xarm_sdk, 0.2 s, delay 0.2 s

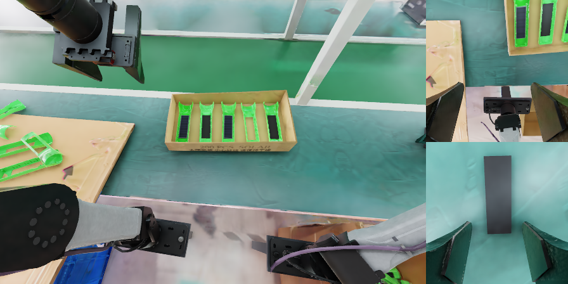R 384 -650 18, 56 -27 -78, -43 -90 0, 64. L 277 258 312, 44 1 -90, 3 -100 0, 87. Camera 23 28 549, 46 8 -88, 13 -99 -2
right.set_servo_cartesian([384.1, -649.7, 17.9, 179.8, -38.3, -25.2])
right.set_gripper_position(628)
left.set_servo_cartesian([277.0, 258.4, 311.7, -179.8, -26.3, 1.4])
left.set_gripper_position(850)

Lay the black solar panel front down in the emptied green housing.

right.set_servo_cartesian([381.4, -648.6, 9.4, 180.4, -37.4, -26.1])
right.set_gripper_position(452)
left.set_servo_cartesian([276.9, 258.3, 311.8, -179.9, -26.4, 1.4])
